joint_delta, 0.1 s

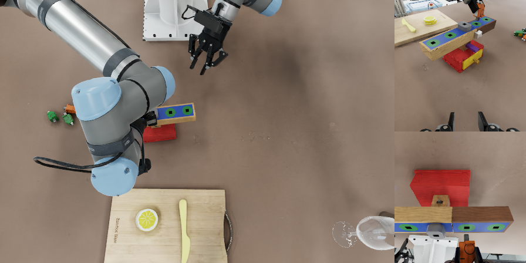R joints 47 -19 43 -141 146 2, 503 -126 152, -76 -5 -65, 8 -100 -2, 24. L joints -6 -110 -103 -133 -62 -41, 317 64 88, 54 -42 -73, -61 -79 0, 38. Camera 848 10 803, -39 5 -92, 5 100 4

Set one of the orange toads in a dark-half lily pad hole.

R500501495504500500476 L500500500500500500499
